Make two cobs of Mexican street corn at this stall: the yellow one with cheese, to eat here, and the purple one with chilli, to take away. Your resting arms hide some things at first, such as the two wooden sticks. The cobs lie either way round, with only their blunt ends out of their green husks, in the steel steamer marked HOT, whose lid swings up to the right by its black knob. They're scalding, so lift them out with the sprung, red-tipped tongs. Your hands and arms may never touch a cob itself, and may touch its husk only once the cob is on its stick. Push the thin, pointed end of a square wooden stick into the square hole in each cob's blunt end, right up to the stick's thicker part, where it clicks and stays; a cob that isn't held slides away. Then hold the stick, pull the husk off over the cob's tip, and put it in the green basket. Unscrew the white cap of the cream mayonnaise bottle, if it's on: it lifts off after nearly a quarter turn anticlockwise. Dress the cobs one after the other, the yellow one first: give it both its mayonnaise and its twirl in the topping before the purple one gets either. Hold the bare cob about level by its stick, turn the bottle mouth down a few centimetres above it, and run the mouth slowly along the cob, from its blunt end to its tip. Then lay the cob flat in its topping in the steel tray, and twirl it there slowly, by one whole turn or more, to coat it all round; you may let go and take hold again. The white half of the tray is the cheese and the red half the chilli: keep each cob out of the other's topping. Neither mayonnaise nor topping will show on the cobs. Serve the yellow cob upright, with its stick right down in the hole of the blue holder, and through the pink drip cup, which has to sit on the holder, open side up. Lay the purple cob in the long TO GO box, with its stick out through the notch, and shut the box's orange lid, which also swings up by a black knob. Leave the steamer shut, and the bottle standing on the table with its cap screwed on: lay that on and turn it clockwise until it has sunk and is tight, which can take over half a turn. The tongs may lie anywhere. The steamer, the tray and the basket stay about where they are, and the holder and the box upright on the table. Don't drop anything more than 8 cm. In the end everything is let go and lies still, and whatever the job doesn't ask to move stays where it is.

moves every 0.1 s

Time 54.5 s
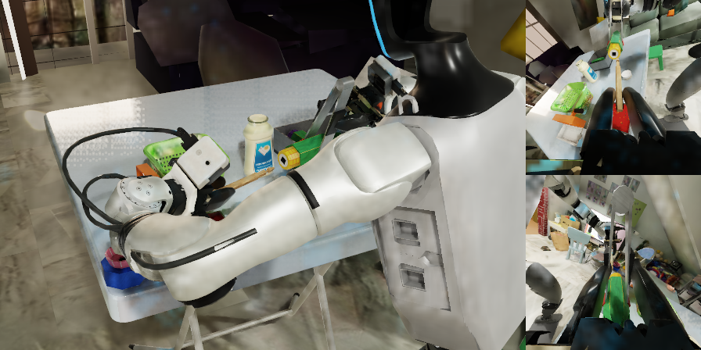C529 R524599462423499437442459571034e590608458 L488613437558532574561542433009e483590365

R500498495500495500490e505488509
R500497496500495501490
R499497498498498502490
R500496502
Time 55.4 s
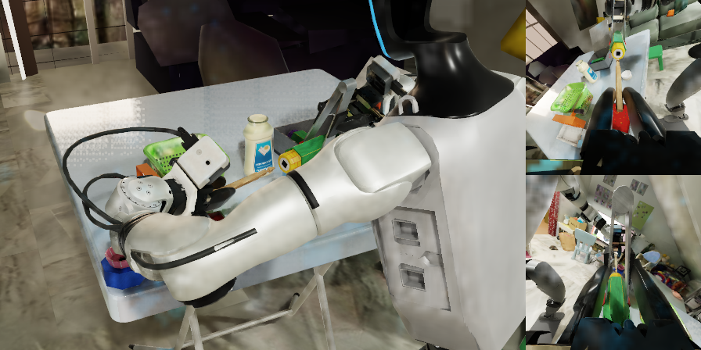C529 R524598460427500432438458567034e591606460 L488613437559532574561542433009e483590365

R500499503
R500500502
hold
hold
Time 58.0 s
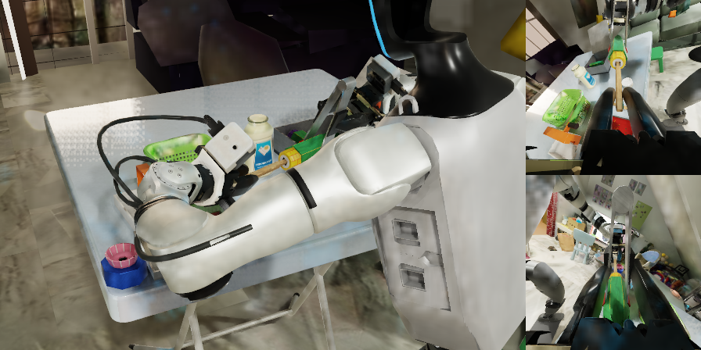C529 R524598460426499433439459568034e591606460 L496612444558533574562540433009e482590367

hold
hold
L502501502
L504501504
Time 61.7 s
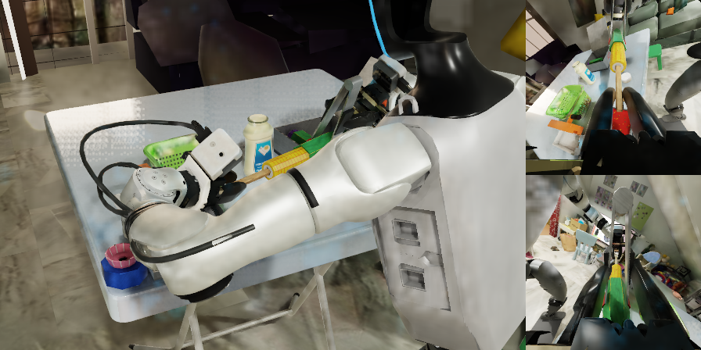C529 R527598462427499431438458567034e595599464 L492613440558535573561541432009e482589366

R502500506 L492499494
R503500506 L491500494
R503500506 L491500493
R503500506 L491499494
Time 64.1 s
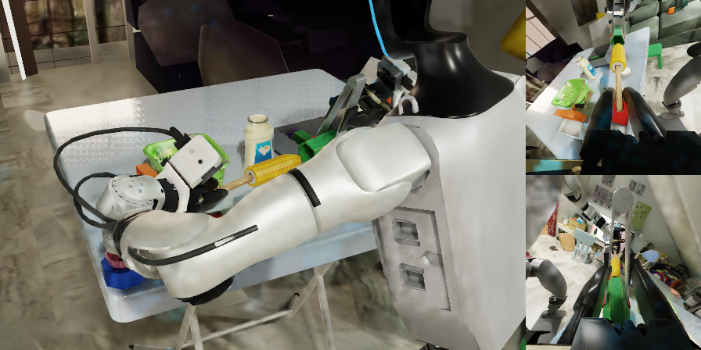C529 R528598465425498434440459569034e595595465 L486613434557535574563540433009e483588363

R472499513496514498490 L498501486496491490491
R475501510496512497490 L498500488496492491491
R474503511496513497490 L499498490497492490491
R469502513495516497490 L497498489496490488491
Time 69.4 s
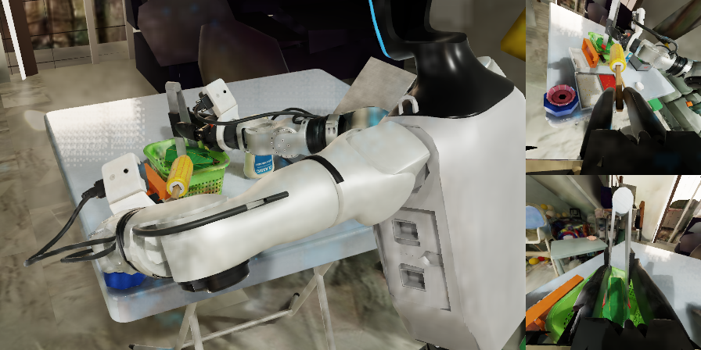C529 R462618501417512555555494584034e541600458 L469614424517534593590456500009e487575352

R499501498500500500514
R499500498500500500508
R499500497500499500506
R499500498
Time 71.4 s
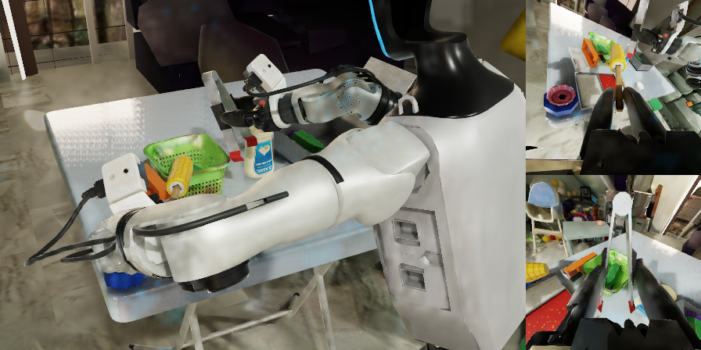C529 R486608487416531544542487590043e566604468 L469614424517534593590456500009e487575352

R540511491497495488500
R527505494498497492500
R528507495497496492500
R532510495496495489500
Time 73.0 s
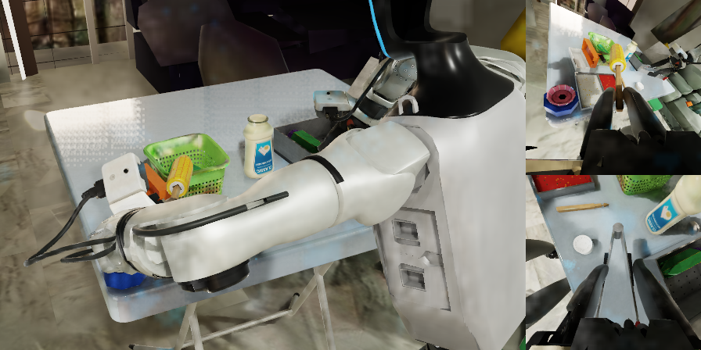C529 R530628484452587507493488599043e591582472 L469614424517534593590456500009e487575352

R531521518496492480500
R531521520497493479500
R531522521497493479500
R529520521498494480500
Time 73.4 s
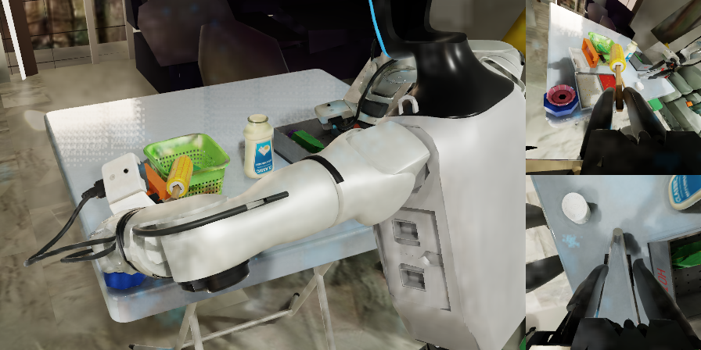C529 R538634489472596498478496598043e587579474 L469614424517534593590456500009e487575352

R523516517498496485500
R517516512499499490500
R512514509500501494500
R507513507500501496500
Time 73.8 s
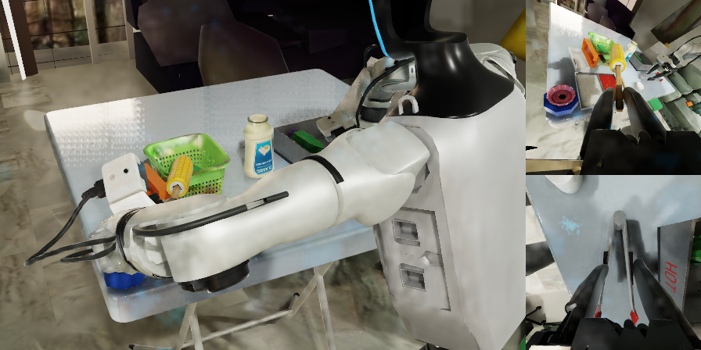C529 R542639491483598495474500596043e585580475 L469614424517534593590456500009e487575352

R506508506
R504506506
R503506505
R503508505
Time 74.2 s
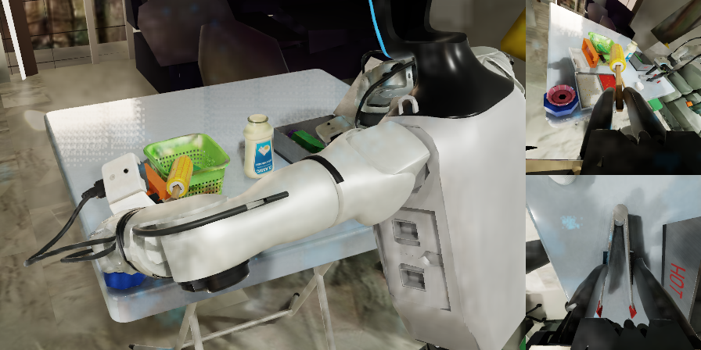C529 R543642492485599494473501596043e584582475 L469614424517534593590456500009e487575352

R504509504
R504508505
R504506505
R504503505
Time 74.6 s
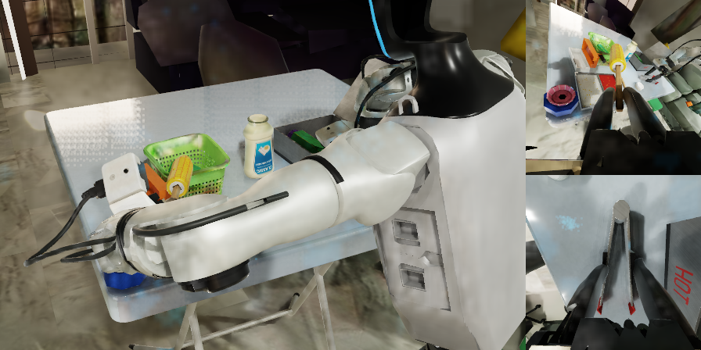C529 R543644492485599495473501596043e584583475 L469614424517534593590456500009e487575352

R504503504
R504502504
R504502504
R504502504
R504502503
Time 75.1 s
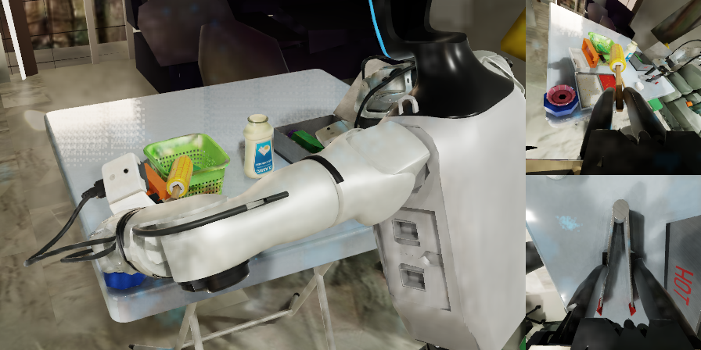C529 R543645492485599495473501596043e584583475 L469614424517534593590456500009e487575352

R504501503
R503500502
hold
hold
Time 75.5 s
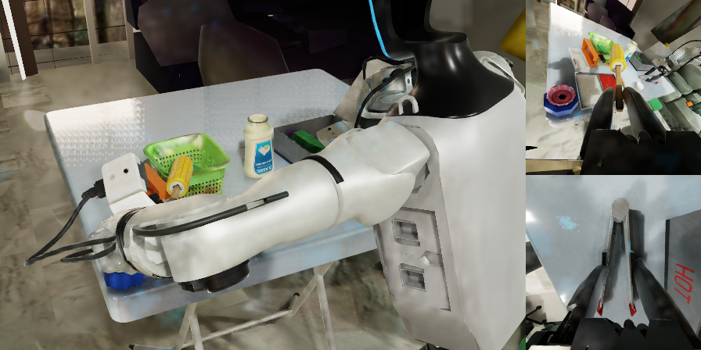C529 R543645493485599495474501597043e584583475 L469614424517534593590456500009e487575352

R501500500500500500525
R501500500500500500525
R500499500500500500515
R498498501
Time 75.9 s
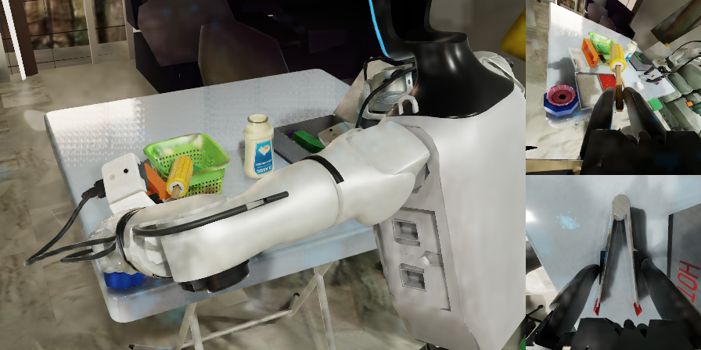C529 R544645493486599495475501597068e584583474 L469614424517534593590456500009e487575352

R498498501
R498499500
hold
R498484500
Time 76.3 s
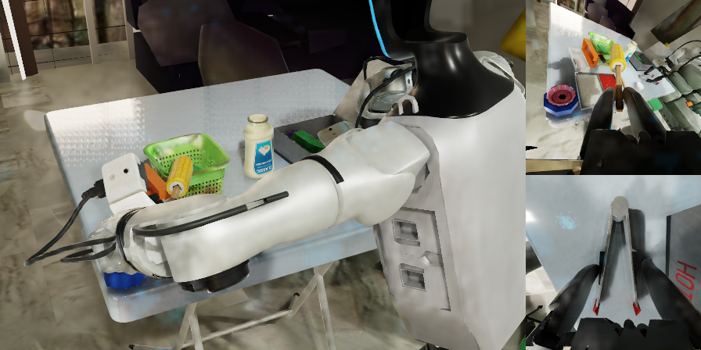C529 R544644493485599496475500597068e584583474 L469614424517534593590456500009e487575352

R499469500
R493468500499502508500
R486476498498504516500
R479481499497506522500
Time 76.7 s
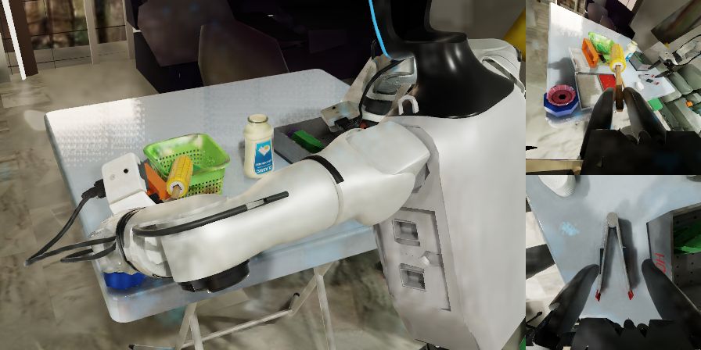C529 R543636494477597497479498598068e587578474 L469614424517534593590456500009e487575352

R474479501498506524500
R473480503499506525500
R474481505499506525500
R473481506499507525500
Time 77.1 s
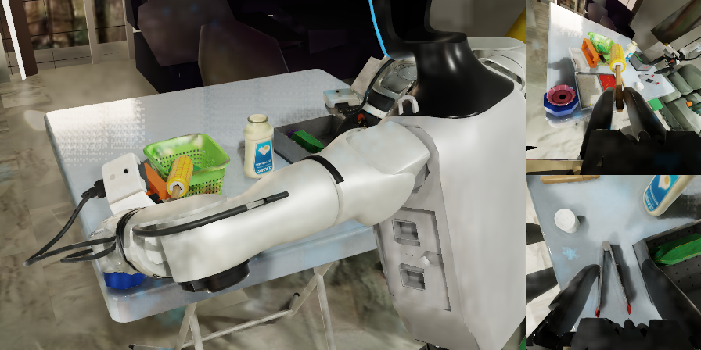C529 R535631495452588498487496599068e591578472 L469614424517534593590456500009e487575352

R473481507500507526500
R473483508500507525505
R473485509499507526505
R472486510499507526500
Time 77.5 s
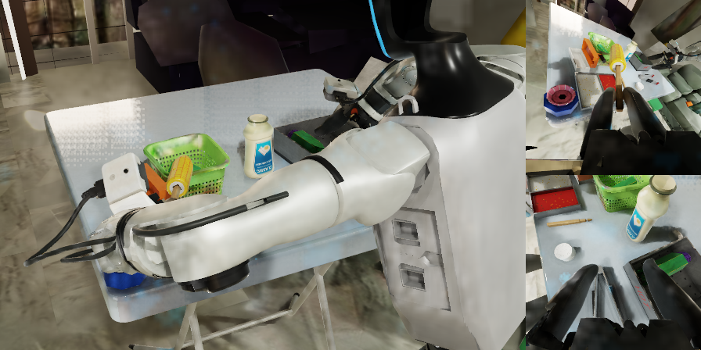C529 R527627497430571502497495600072e593581471 L469614424517534593590456500009e487575352

R474489511499507525500
R474490512500507524500
R475493513499508524500
R478496514500507522500e490533494
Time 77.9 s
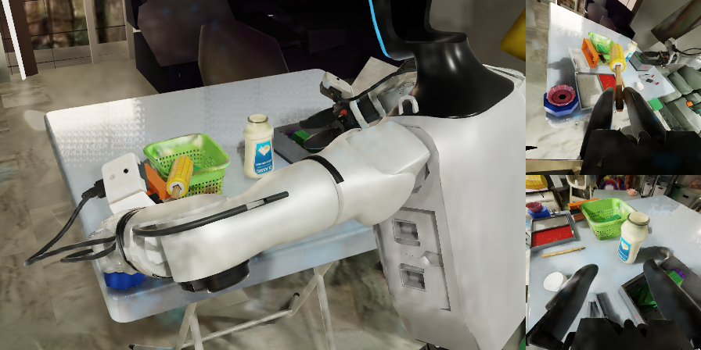C529 R518625501413549508508497600072e592590470 L469614424517534593590456500009e487575352

R481498513500506519500
R485497512501505515500
R488497510501504512500
R490499507501503510500
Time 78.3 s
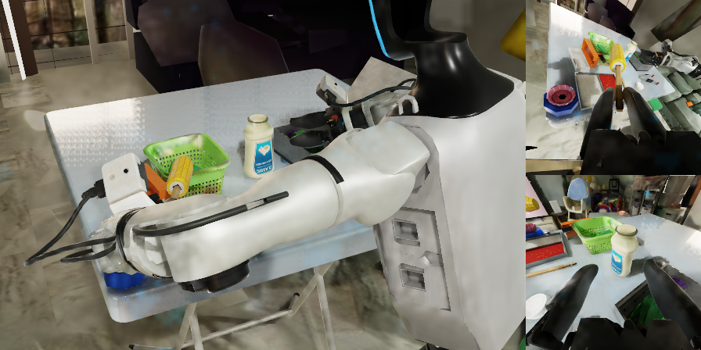C529 R513626505407535513514499599072e588598468 L469614424517534593590456500009e487575352

R491500505500502509500
R492500503500502508500
R492500503500502508500
R492500503500501507500
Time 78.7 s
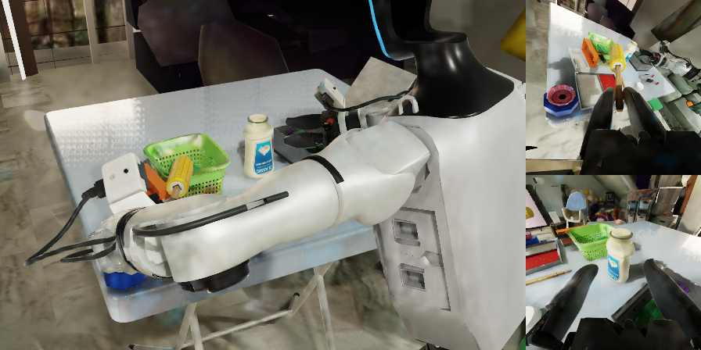C529 R510626507405525517518501598072e585601467 L469614424517534593590456500009e487575352

R493499502500501506500
R495499500500500504500
R497499498
R497498497
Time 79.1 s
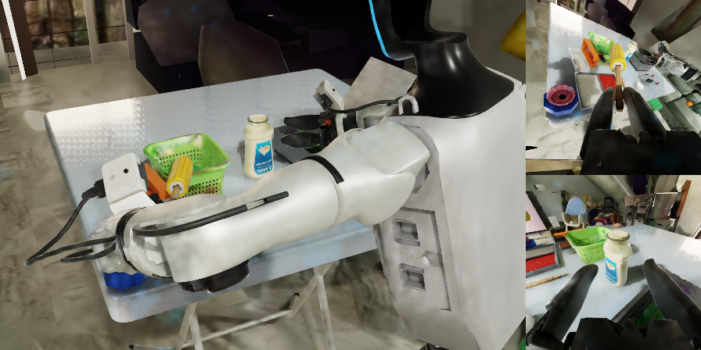C529 R510626508404522518519501598072e583603467 L469614424517534593590456500009e487575352

R497498497
R497498496
R497498497
R498498497
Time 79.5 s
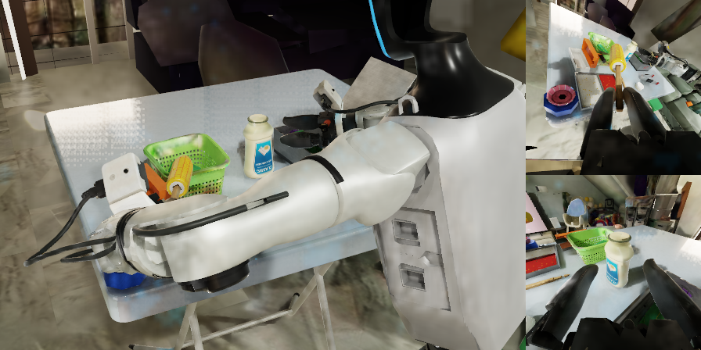C529 R509626508404521518518501598072e583603467 L469614424517534593590456500009e487575352

hold
hold
hold
hold
R490503504
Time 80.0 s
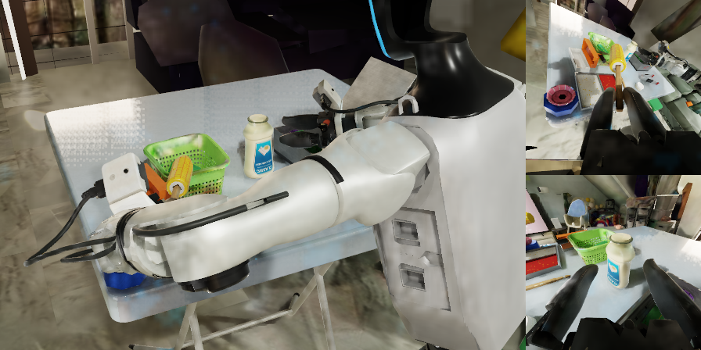C529 R508626507404521517518501598072e581603467 L469614424517534593590456500009e487575352

R480506508
R475508510
R478512509
R480511507
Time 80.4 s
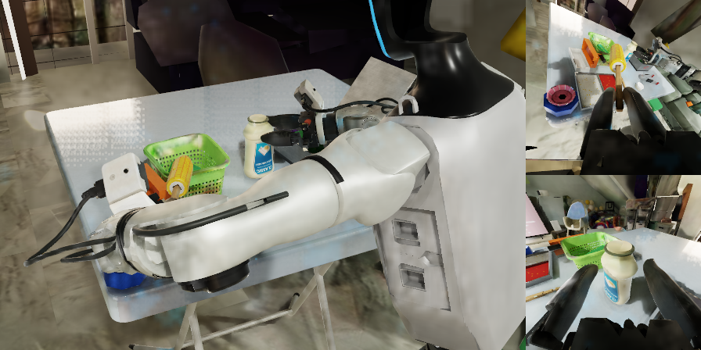C529 R499627510403519517518502598072e572604468 L469614424517534593590456500009e487575352

R481510506
R488508504
R494507502
R498504500
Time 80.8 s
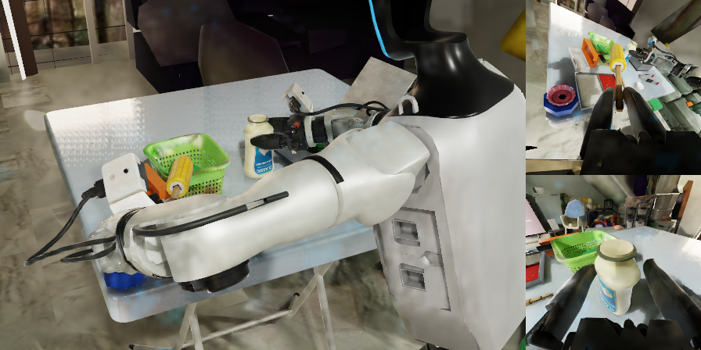C529 R496629512404521518519502598072e564603468 L469614424517534593590456500009e487575352

R497501499
R497499498501499500460
R497499498501499500460
R497499498501499500460
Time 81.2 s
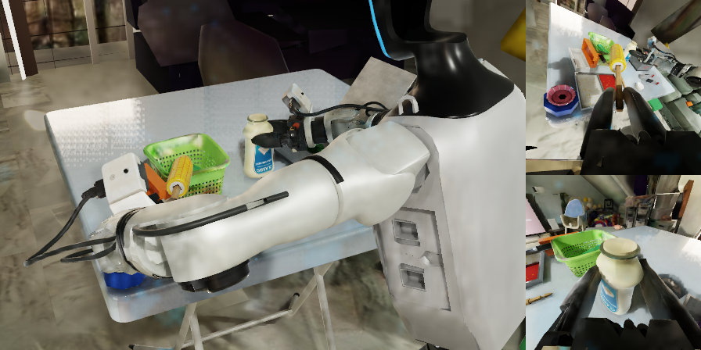C529 R495629512404521518519502598052e564603468 L469614424517534593590456500009e487575352

R498499498501499500460
R498499499501499500460
R498499499501499500460
R498487500
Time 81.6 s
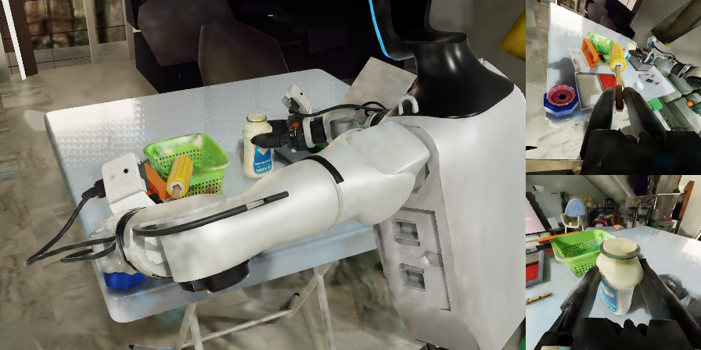C529 R495629511404521517518501598052e564602468 L469614424517534593590456500009e487575352

R499474500
R497463491500499502490
R494457482500497504490
R493456475500496505490
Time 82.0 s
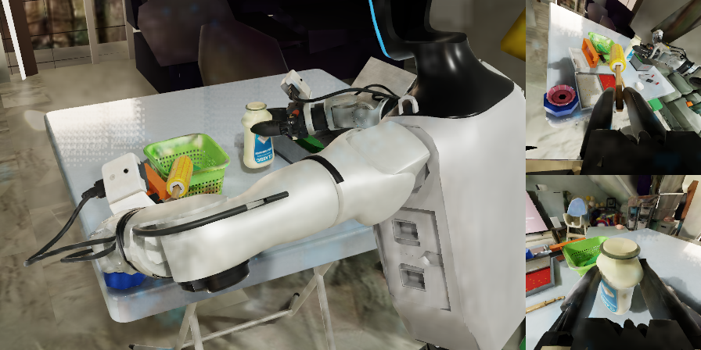C529 R495620507404523515516501599052e571601470 L469614424517534593590456500009e487575352

R495467484500497505490
R495468483500498505490
R495467482500498505490
R494460476501496506490
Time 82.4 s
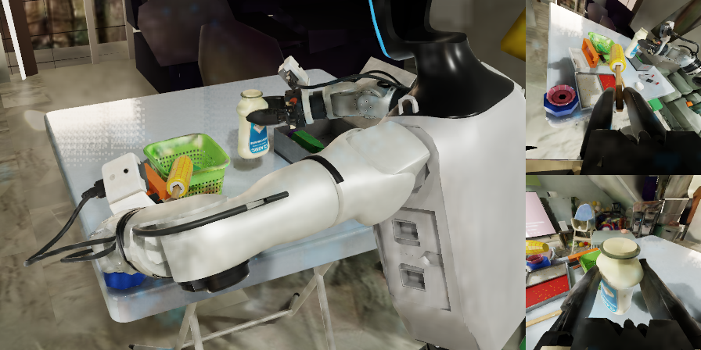C529 R493613501403521512512501599051e575600470 L469614424517534593590456500009e487575352

R495469484501497505490
R495471483500498505490
R494471480500498505490
R492464473501497506490 Le501505498
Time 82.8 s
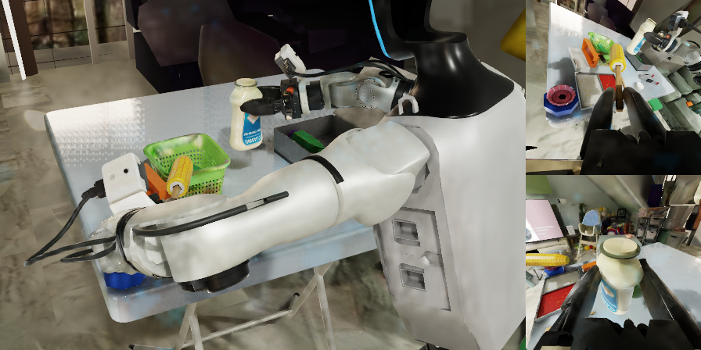C529 R490604491402517506507502600051e576599471 L469614424517534593589455500009e487575352

R495473483501498505490 Le501505498
R493474482501498505490 L499498501
R490473479501498505490 L498496502
R487469469501496506490
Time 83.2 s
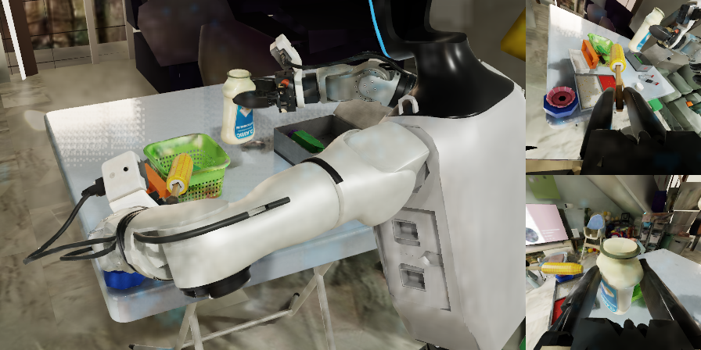C529 R487597483401513503503501600051e575598471 L469613425517533593590456499009e487576352

R491478478500497505490 L500502499
R491483478500497505490e489506498
R488483475500497505490
R484479466501495506490
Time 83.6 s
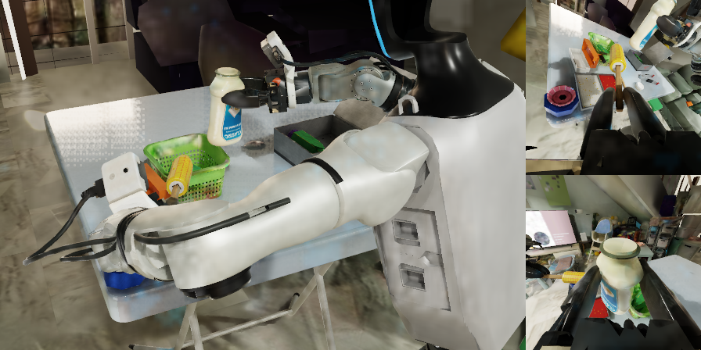C529 R482592473401510497497502600051e571600471 L468614425517534593590456500009e487576352

R490483482502499505490
R489490479501498504490
R485491476501498504490
R480488466501496506490
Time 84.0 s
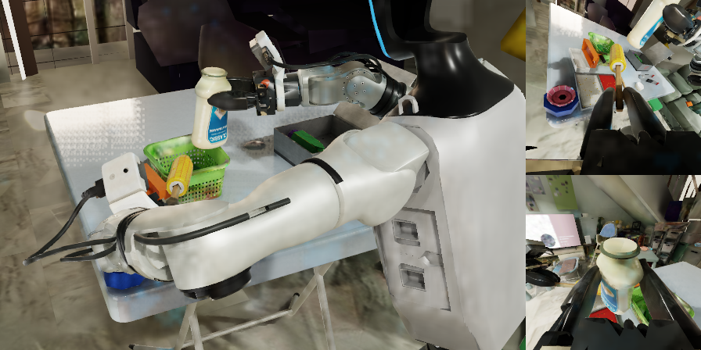C529 R477590463400506493493501600051e565601470 L469614425517534593590456500009e487576352

R487491479502498504490
R495494492523499505490
R500494503544500506490
R500492503559499509490
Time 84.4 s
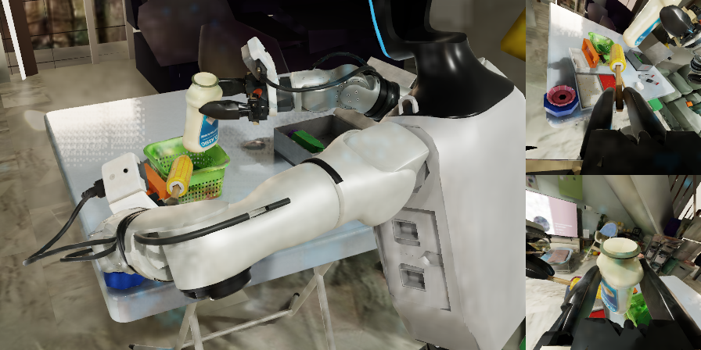C529 R475590460401507492490470595051e563598471 L469614425517534593590456500009e487576352

R500491500562497509490
R499492499562497509490
R500492500562497509490
R500493499562497509490 L508504511501505493491
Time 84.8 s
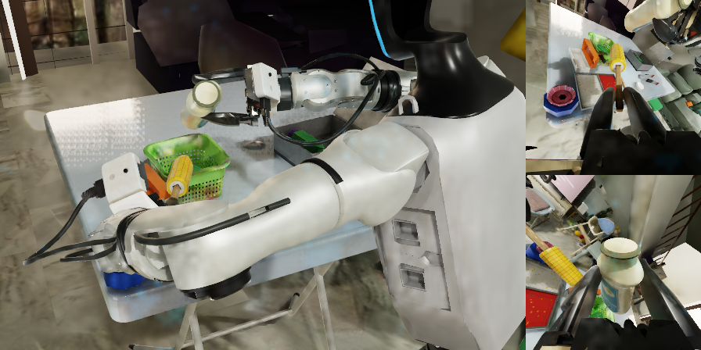C529 R475589460401506491491414550051e564591474 L469614425518533593589455499009e487578352

R500493501563498508490 L516508522502509486491e493528515
R499494500561498508490 L520511532502511482492e490535525
R499494501554499508490e499489503 L515511530500510484492
R500494502543499507490e500494501 L510507525500508488492
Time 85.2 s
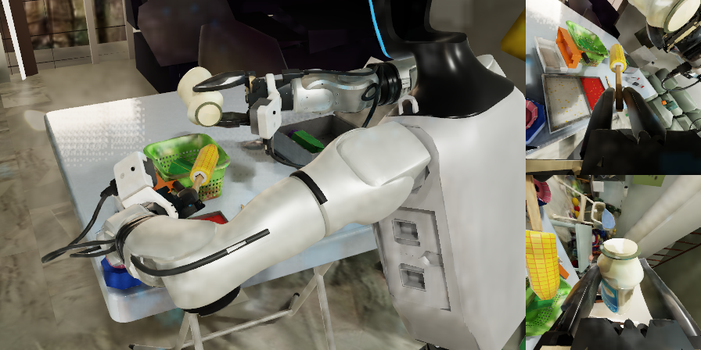C529 R475590458401506490495401491051e564585476 L474616435533525591580441488009e484587359

R499492505533500507490 L508509519498506490491
R499489506527501506490 L506508516499505492491
R499489506522501506490 L505505515500505494491
R499490506518501506490 L504504512500504495491
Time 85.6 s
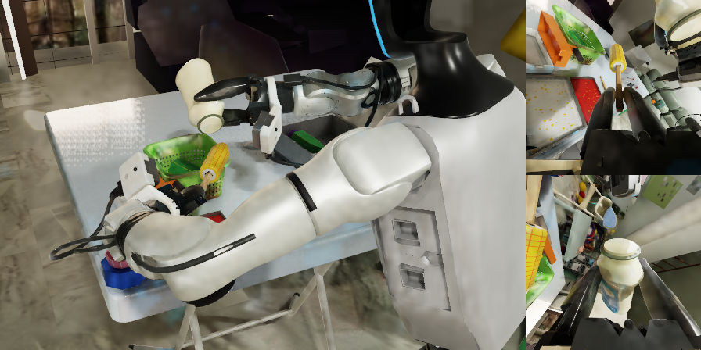C529 R475590458401507489498410456051e564584476 L476619442541522589572433483009e482592368

R499489506514501506490 L504503510499503496491
R498489506513502505490 L504501509500503496491
R498488506512502505490 L504501509500503497491
R498488506511502505490 L504500509501503497491
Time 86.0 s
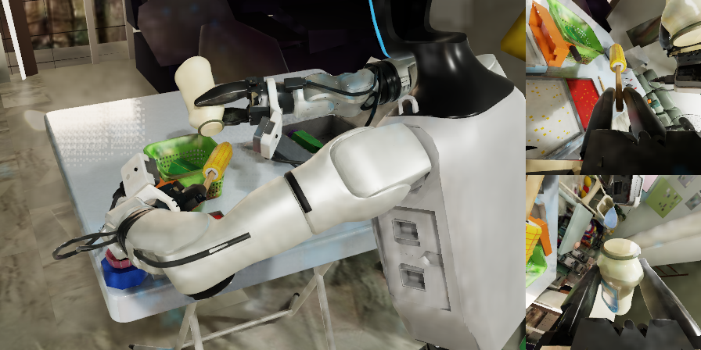C529 R475591458401508489500417445051e564583477 L477620445544520588569430482009e482593371

R498487507510502506490 L504500509501503497491
R498487508508502506490 L503499507501503498491
R498487508527501507490 L503499504
R499487508546500509490 L502498502
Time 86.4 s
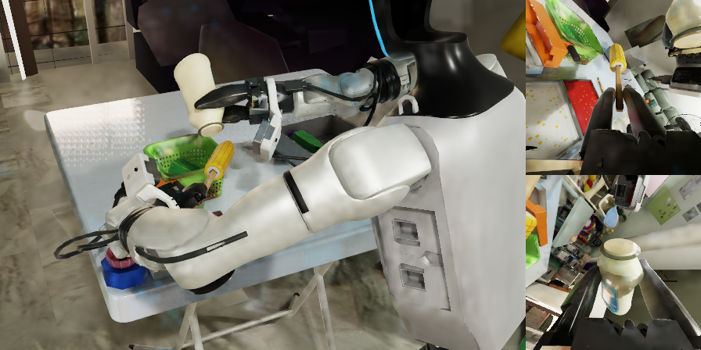C529 R475590458401507489503430428051e564581477 L477621447545519587567428481009e482594374

R499488507560499510490 L503498502
R499491505563499510490 L503498502
R499492505542500508490 L503497502
R499491505521501506490 L503497502
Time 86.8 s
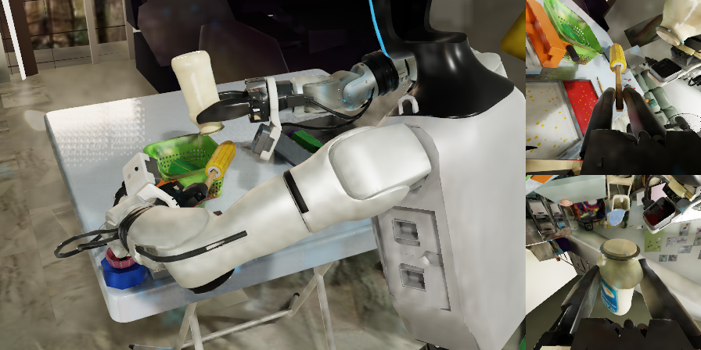C529 R475591458401507490509483402051e563577477 L477621447546519587567428480009e482594375

R498490506505502504490 L502498501
R498487506502502504490 L502499501
R498486506501502505490
R498486506501502505490
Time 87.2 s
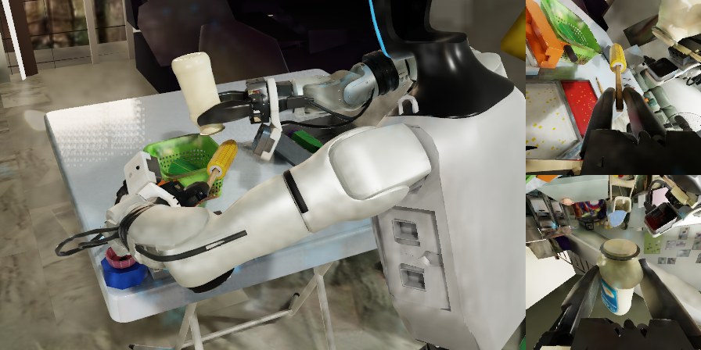C529 R475590458401508490508486401051e563577477 L478620447547519586566428480009e482594375

R498488504500501505490
R499491503500501503490
R499495501
hold
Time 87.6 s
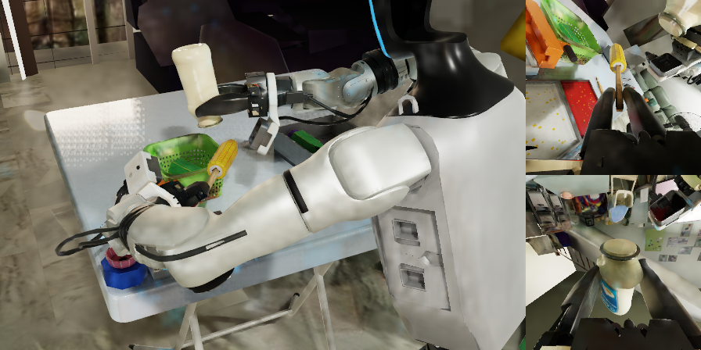C529 R475588460400504492508487401051e563577477 L478620447547519586566428480009e482594375

hold
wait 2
R500510500
R501520500
R501527501
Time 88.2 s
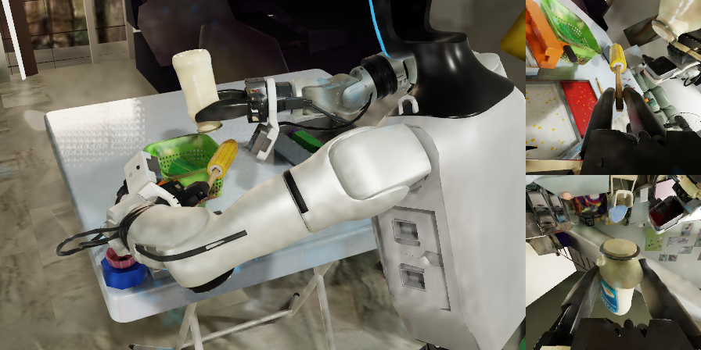C529 R475591460400504492507486401051e563579477 L478620447547519586566428479009e482594375

R502530501501499500490
R502520504
R503511506
R503504509
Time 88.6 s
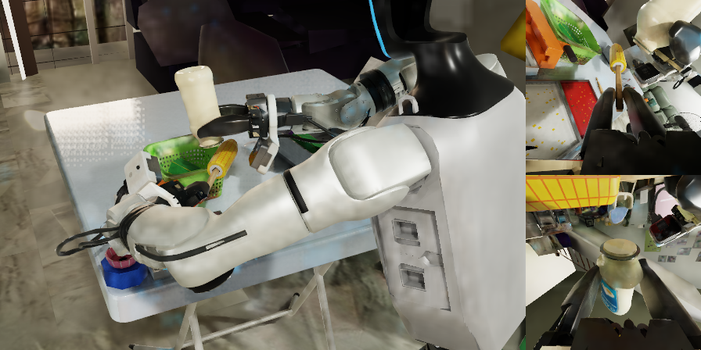C529 R475597461400503491508487401051e563582476 L478620447547519586566428479009e482594375

R504504510
R504504511
R504503511
R504502512
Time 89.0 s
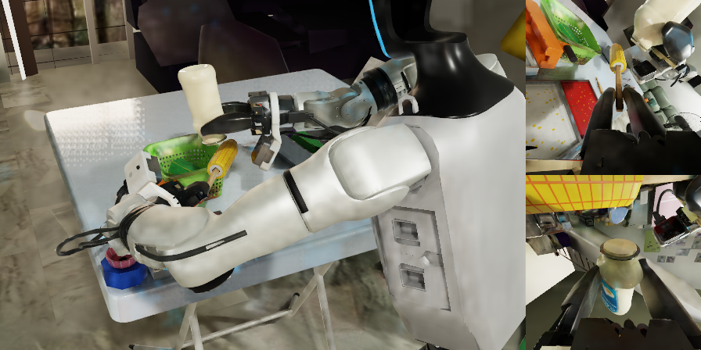C529 R476597464401504491509488401051e564582477 L478620447547519586566428479009e482594375

R504502512
R504502512
R504502512
R504502512
